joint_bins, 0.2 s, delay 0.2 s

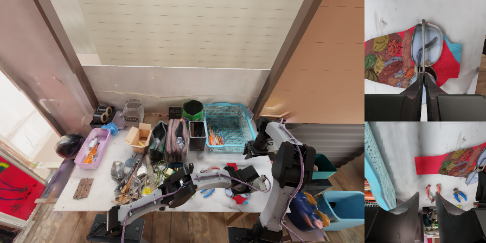R joints -7 119 97 -72 1 77, 375 -314 133, -7 -1 -100, -99 -11 7, 25. L joints -69 154 132 -36 5 16, 215 -268 34, 10 -52 -85, -99 -8 -7, 3. Camera -102 30 885, 68 3 -73, 8 -100 3

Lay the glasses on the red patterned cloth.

128 128 128 128 128 128 76 128 129 131 126 129 128 0
